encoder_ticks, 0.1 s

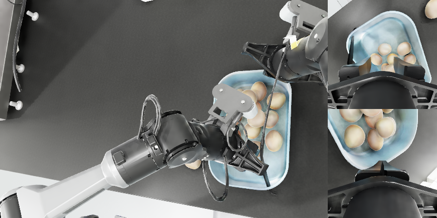R joints 16 117 -78 49 47 1, 398 -62 71, 15 60 -79, 23 75 62, 0. L joints -53 109 -83 -1 61 -25, 237 -24 92, 8 -13 -99, 48 88 -7, 47. Camera 172 -218 693, 19 53 -83, 12 -85 -52
2232,3379,1166,2602,2577,2059,0,1441,3290,1107,2034,2738,1767,47

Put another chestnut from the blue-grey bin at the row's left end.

2233,3382,1164,2591,2580,2067,0,1442,3324,1104,2033,2734,1770,47
